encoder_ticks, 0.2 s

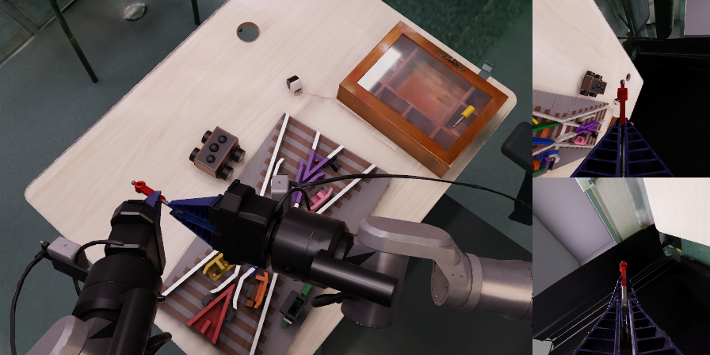R joints -13 -53 32 -131 -9 25 67, 422 -56 274, 77 57 -28, -49 26 -83, 14. L joints -45 34 -44 -123 16 71 -46, 456 -37 259, 72 -41 -55, 49 -25 83, 6. Camera 169 -56 1024, 29 -16 -94, -48 -88 0
1895,1446,2415,558,1944,2327,2808,14,1536,2434,1543,651,2225,2851,1524,6

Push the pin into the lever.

1948,1413,2386,513,1946,2316,2814,13,1536,2434,1543,651,2225,2851,1524,0
